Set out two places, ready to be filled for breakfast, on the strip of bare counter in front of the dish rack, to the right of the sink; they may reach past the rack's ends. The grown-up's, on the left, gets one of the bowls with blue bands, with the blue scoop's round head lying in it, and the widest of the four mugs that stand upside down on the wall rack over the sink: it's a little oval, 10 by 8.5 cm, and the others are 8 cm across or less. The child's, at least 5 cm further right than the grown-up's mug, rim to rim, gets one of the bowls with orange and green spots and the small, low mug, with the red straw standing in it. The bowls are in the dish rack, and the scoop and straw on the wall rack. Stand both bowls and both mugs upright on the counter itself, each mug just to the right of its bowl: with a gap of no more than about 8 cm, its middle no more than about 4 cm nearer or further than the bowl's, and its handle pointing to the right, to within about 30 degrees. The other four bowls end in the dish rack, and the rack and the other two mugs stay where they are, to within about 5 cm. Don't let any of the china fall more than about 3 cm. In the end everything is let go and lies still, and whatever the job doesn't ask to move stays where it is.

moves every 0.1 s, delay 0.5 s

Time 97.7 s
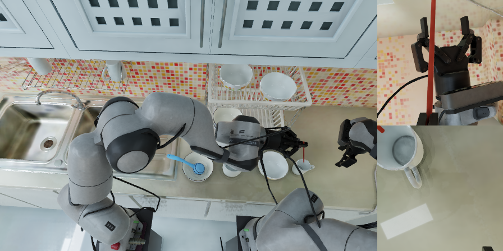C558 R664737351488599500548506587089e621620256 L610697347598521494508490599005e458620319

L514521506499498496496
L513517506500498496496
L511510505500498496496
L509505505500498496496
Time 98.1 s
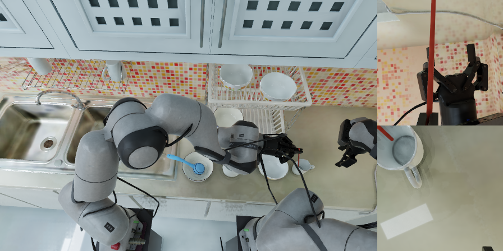C558 R664737351488599500548506587089e621620256 L611710347597523493509491599005e462625323

L507500505500498496496
L506497504500498497496
L505496504500499497540
L505496503500499497540
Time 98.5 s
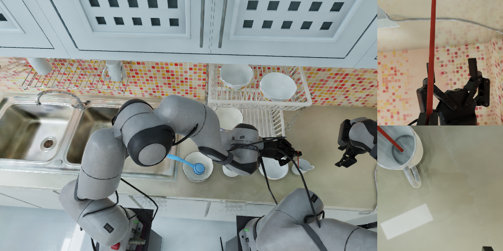C558 R664737351488599500548506587089e621620256 L613718347597523493509491599005e466630326

L504497503500499497540
L503499502500499498535
L488495500500499499526
L473490498500500499518
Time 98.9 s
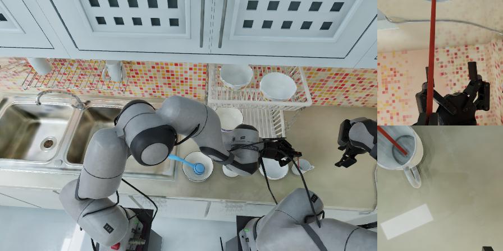C558 R664737351488599500548506587089e621620256 L614719347597522493509491599006e467631327

L459485496500500500509
L447482494
L439480493
L435481490
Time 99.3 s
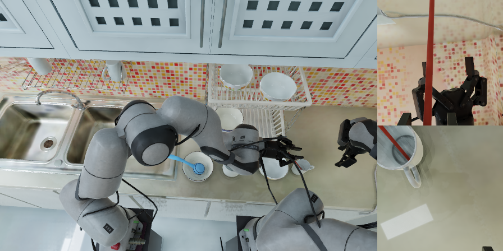C558 R664737351488599500548506587089e621620256 L615718348598520494508491599037e467631327

L433484490
L433488489498501503500
L433492490498502503500
L433494489498502503500
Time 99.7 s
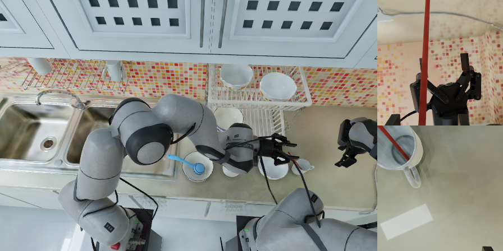C558 R664737351488599500548506587089e621620256 L609716350598518495507490599051e463628326

L433496489498503504500
L433497489498503504500
L433497490499503504500
L433498490499503504500
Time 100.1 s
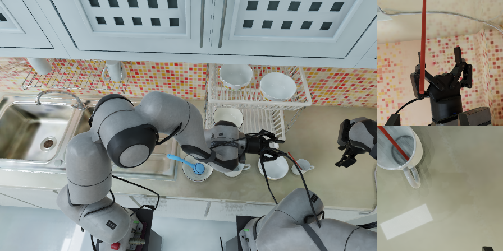C558 R664737352488599500548506587089e621620256 L594712352598518497505489599051e454619321

L433498490499502504500
L433499490498502504500
L434499489498502504500
L434500489498502504500
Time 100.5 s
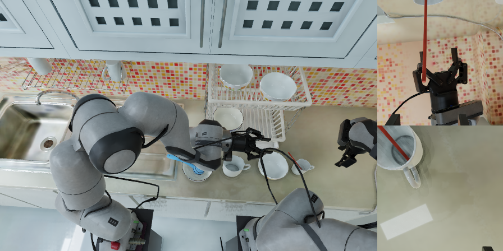C558 R664737351488599500549506587089e621620256 L580710353598518496506489599051e447613315

L434500489498502504500
L434501489498502505500
L435501489497502505500
L436501489497502505500
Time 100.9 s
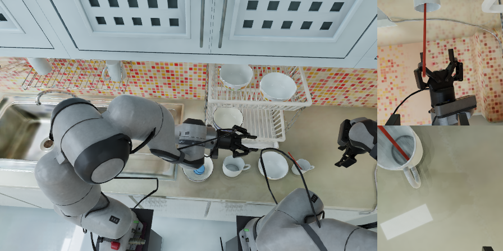C558 R664737351488599500549506587089e621620256 L565709356598519497506488599051e441608308

L436502488497502504500
L437502488497502504500
L437503488497502504500
L438503488497502505500
